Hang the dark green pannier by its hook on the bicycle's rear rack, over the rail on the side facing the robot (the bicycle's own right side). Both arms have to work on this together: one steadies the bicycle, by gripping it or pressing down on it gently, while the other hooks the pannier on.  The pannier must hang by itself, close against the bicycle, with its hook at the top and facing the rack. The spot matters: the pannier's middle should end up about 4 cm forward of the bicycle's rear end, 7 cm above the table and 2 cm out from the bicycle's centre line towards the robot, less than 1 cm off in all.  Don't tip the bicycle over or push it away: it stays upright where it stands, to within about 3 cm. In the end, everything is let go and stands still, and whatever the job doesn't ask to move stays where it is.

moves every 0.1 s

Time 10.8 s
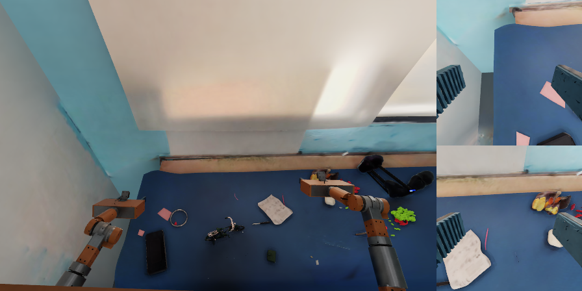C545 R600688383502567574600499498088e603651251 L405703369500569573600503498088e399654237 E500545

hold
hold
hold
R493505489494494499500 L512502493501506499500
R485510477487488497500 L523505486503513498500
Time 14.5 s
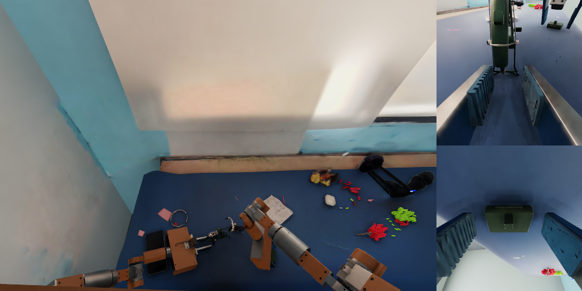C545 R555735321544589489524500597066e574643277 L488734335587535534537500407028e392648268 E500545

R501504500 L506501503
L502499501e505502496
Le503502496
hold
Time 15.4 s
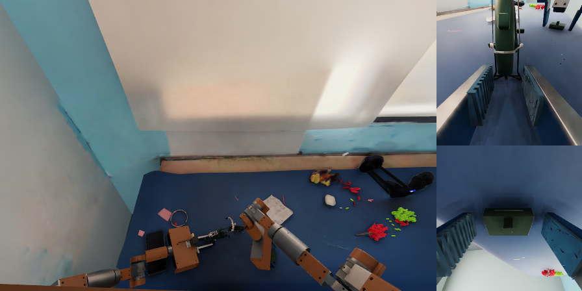C545 R555735321544589490523500597065e573643277 L489734336587535535537500407028e394649268 E500545

R500500500500499500495
R500500500500500500490
R500500500500500500490
R500500500500500500490
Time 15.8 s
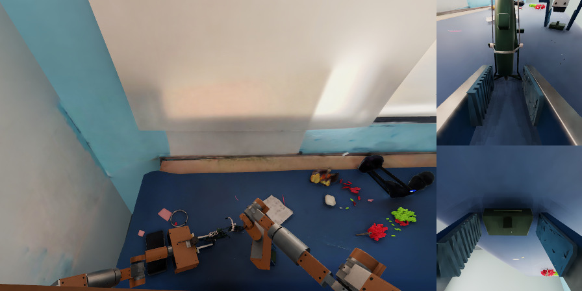C545 R555735321545589490523500597055e573643277 L489734336587535535537500407028e394649268 E500545

R500500500500500500490
R500500500500500500490
R500500500500500500490
R500500500500500500490
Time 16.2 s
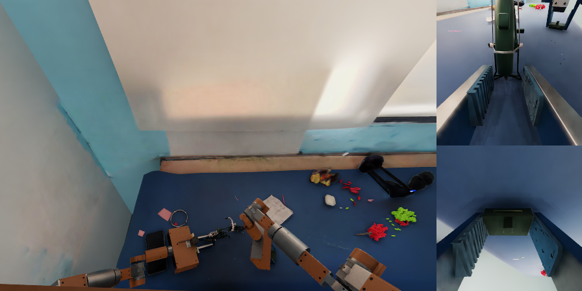C545 R555735321545589490523500597041e573643277 L489734336587535535537500407028e394649268 E500545

R500500500500500500490
R500500500500500500490
R500500500500500500495
R500500500500500500495
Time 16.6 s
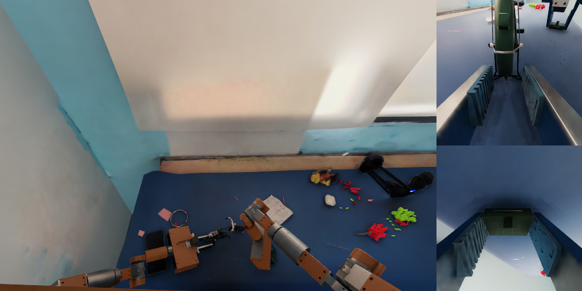C545 R555735321545589490523500597041e575643276 L489734336587535535537500407028e394649268 E500545

R499495499501499506495 L500500500500500500495
R499489498502497512505 L500500499500500500495
R503489497503496517500 L500500500500500500490
R501490496503496521500 L500501500500500500490
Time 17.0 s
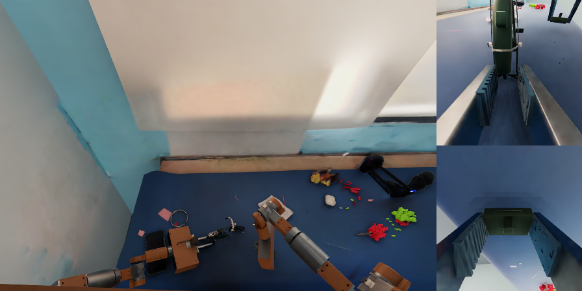C545 R553730321525597495518500598041e588647269 L489734336587535535537500407018e394649267 E500545

R503493495503495524500 L500500500500500500490
R503496496503495525500 L500500500500500500492e505502495
R504498495502495525500 L499501500500500500493e506503495
R504500494502495525500 L499499502500499499495
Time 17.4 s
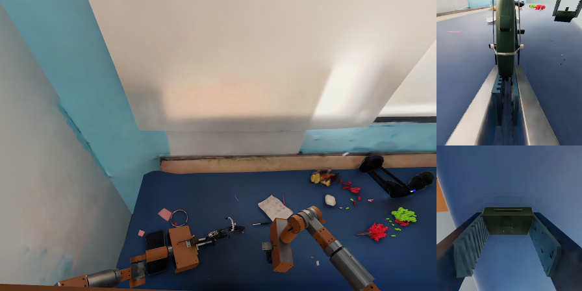C545 R552728320486599501509500600041e607650256 L489733336587534535537500407005e395649267 E500545

R503500494501495526500 L500500499500500500495
R504500494500495526500
R503500494500495526500
R503500494499495526500
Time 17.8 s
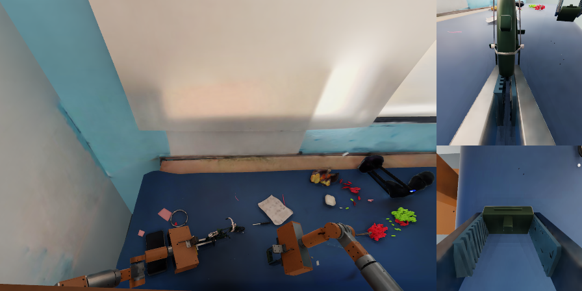C545 R551727318447585500499500600041e618649247 L489733336587534535537500407004e395649266 E500545

R503502494498494525500 L500500500500500500505
R501502496498495526500
R501505497498496523500
R500508497498496521500
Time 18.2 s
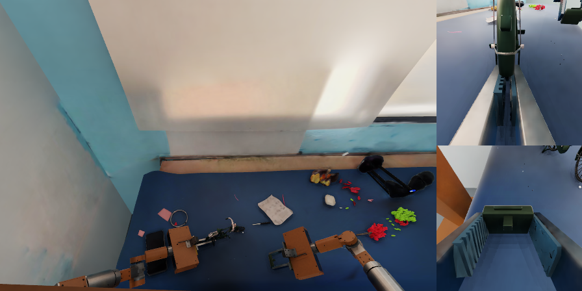C545 R552729315423563493492500600041e617649250 L489733336587534535537500407004e395649266 E500545

R498507499498497518500
R500510499497498513500
R499504501499499506500
R499500502
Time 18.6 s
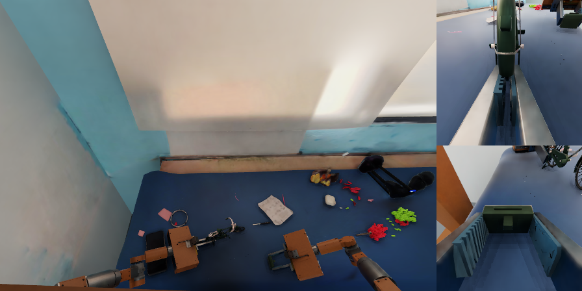C545 R552732315412546489487500599041e610647264 L489733336587534535537500407004e395649266 E500545

hold
hold
hold
hold
R501504501500500502500
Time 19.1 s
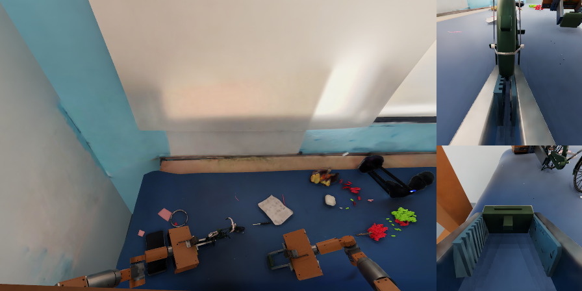C545 R551731315412546489488500599041e610647264 L489733336587534535537500407004e395649266 E500545

R502507502501501504500
R501506502
R500504502
R500502500500500500524
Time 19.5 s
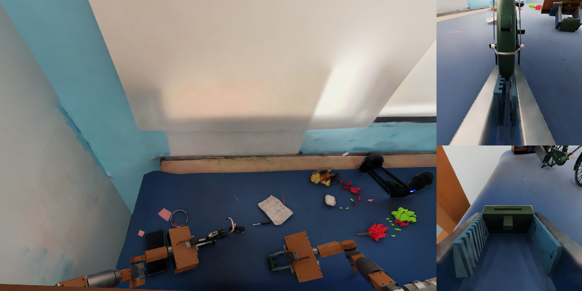C545 R552734314410543490489499599045e608645270 L489733336587534535537500407004e395649266 E500545

R500500501500500500524
R500500500500500500515
hold
hold
